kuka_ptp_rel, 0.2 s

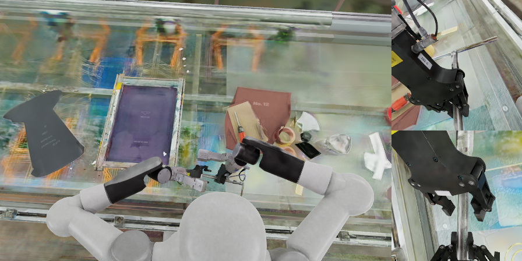R joints 105 40 -109 -108 79 58 29, 330 -39 139, -11 33 -94, 97 -18 -17, 14. L joints -58 59 75 -121 -22 20 -36, 337 9 134, 17 -75 -64, -89 16 -43, 44. Camera 23 53 1254, 43 1 -90, 6 -100 1

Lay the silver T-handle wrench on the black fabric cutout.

R: GRIP(0.0)
L: PTP_REL {A1 0.00, A2 -0.12, A3 0.02, A4 0.05, A5 0.02, A6 0.07, A7 0.04}
L: GRIP(43.3)
